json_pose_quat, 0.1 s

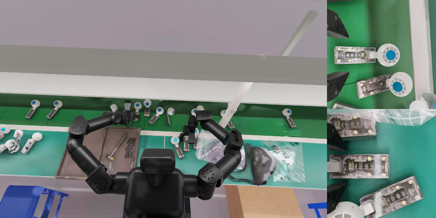R 414 -217 20, -5 0 -100, 3 100 0, 61. L 590 206 78, 52 -6 -85, -11 -99 0, 63. Camera -179 -20 1342, 55 -1 -83, 2 -100 2
{"right": {"position": [0.414, -0.217, 0.020], "rotation": [0.025, -0.017, -1.000, 0.002], "gripper": 0.061}, "left": {"position": [0.590, 0.206, 0.078], "rotation": [0.016, 0.960, -0.051, 0.273], "gripper": 0.063}}

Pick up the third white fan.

{"right": {"gripper": 0.026}, "left": {"position": [0.577, 0.202, 0.081], "rotation": [0.023, 0.957, -0.066, 0.281], "gripper": 0.064}}
